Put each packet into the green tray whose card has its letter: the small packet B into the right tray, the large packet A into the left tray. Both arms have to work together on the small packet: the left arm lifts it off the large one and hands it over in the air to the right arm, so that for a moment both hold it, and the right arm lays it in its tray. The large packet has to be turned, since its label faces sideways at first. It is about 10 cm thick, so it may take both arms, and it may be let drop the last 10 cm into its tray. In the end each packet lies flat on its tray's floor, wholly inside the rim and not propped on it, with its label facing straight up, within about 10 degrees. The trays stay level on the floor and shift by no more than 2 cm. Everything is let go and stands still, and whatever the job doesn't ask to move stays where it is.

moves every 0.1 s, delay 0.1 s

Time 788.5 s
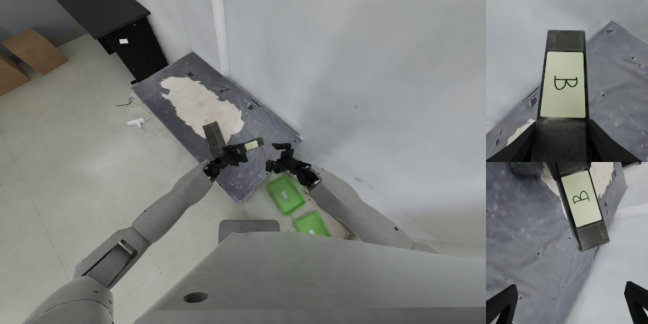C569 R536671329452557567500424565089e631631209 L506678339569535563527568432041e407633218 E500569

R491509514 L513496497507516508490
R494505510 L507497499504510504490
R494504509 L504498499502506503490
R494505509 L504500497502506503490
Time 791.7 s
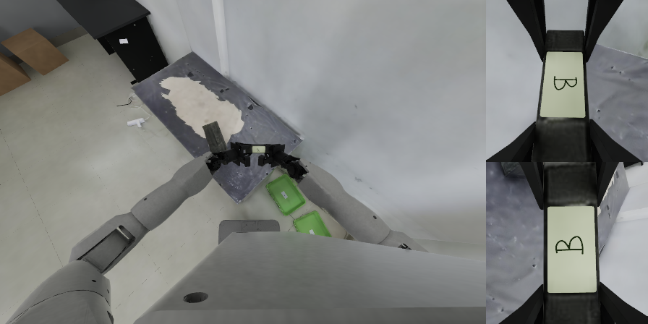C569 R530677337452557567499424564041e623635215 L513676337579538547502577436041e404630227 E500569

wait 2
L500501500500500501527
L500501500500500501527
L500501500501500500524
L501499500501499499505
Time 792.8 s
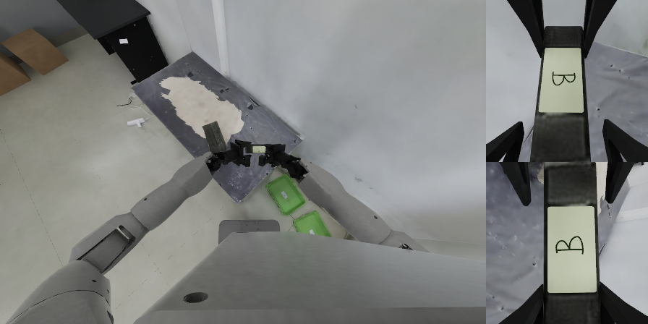C569 R530677337452557567499424565041e623635216 L512677336579539548501577436067e403630226 E500569

L483493491
L475491488
R503502497500502501490 L467492486501496498500
R506504495500504502490 L464496485502494496500
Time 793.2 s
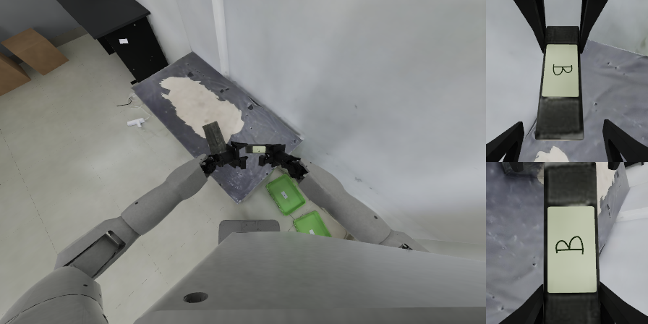C569 R531676337452556567500423564041e624635215 L504673333578537550504578437067e398627222 E500569

R505504495500503501490 L478502486500496497500
R509511487499505503490 L478508487500494496500
R516512485499510505490 L472506491503489492500
R523518478498513506490 L469510490503487491500
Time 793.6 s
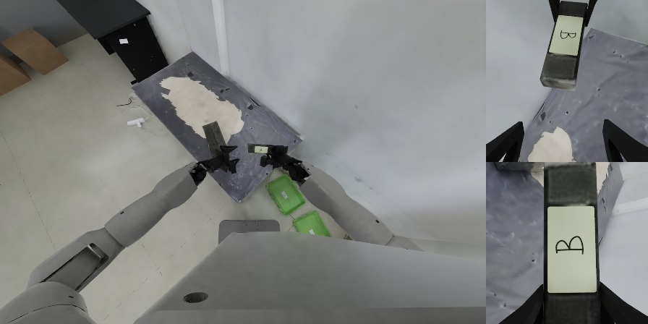C569 R536677336457553573510423562041e623635208 L493672330575527561518580442067e392623213 E500569

R521522472497514506490 L470518487502488492500
R514518476497510505490 L478515491501491493500
R515517478497510506490 L478513493502491493500
R520516479499513507490 L475510495504488492500
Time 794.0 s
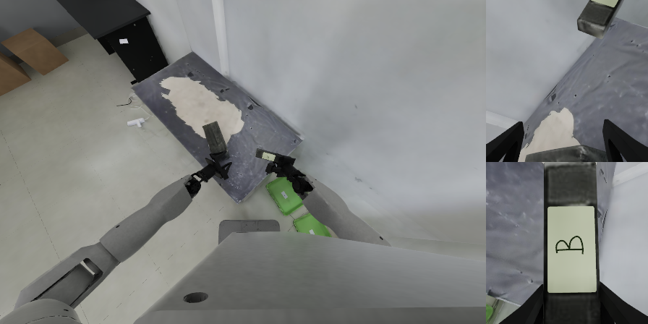C569 R544685326465553577527427563041e622635195 L482678326567518572534579449067e392623204 E500569

R519513482499512505490 L479510495502490493500
R515519475497511505490 L481515491501491493500
R517519474498512507490 L478512493503489491500
R517515480499511506490 L479511495502490493500
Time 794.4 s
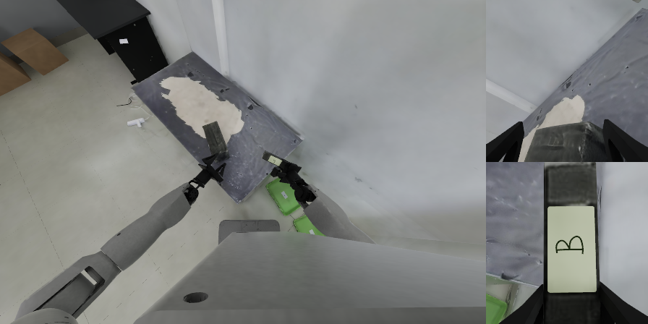C569 R554689321476550583544429555041e618634184 L473681325556506582550577460067e394624198 E500569

R517517478498511506490 L480513493501490493500
R520519476498513507490 L476511494503488491500
R519515481498511505490 L479511495503490492500
R516519477497511505490 L480514493502490493500
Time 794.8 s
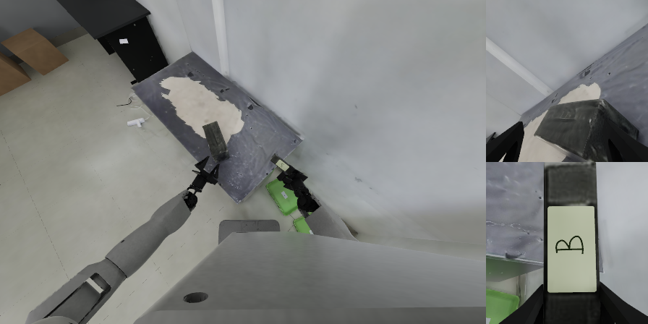C569 R563694314486549586558434548041e613633173 L463685323544498590563572471067e398626193 E500569

R520519477498513507490 L476511495503488491500
R517516481499512506490 L480510496502490492500
R517518477498511505490 L481512494502490493500
R520518477498513507490 L475511494503488492500
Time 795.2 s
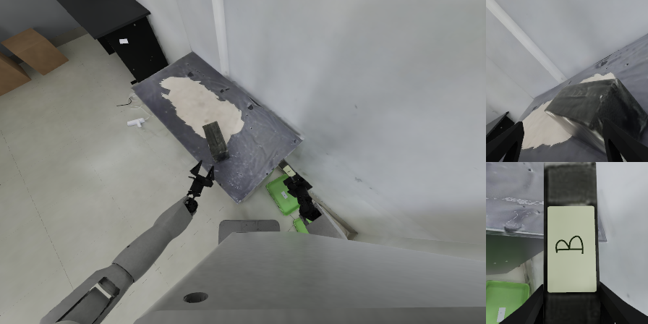C569 R570700307496550586570440538041e607632165 L455688321530489595574566484067e404629189 E500569

R518515481499511506490 L478511495502490493500
R517517479498512505490 L480512494502490493500e526513487
R520518477498513507490 L476511495504488491500e533516486
R517516480499511506490 L480512494503489491500
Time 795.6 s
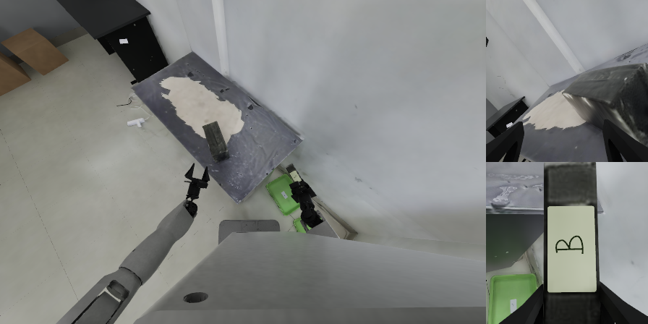C569 R579705300507551586581447525041e600631158 L442691321511481598582557501067e411633186 E500569

R518517478498511505490 L486516491502491492500
R520518477498514507490 L478513492503488491500e531513491
R517514481499512506490 L477509496502489493500e533513491
R515516480499511506490 L481511494502489492500
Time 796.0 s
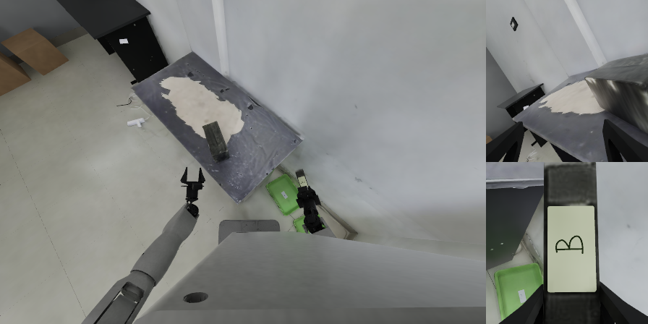C569 R588710293518554583588454511041e593630153 L433695319495477597586548516067e421638184 E500569

R520518478499513506490 L483515491503489490500
R520517480499512505490 L481513493503490492500e532511498
R516518480499511506490 L479510497503490493500e535512500
R518519479499513507490 L478511496503488491500
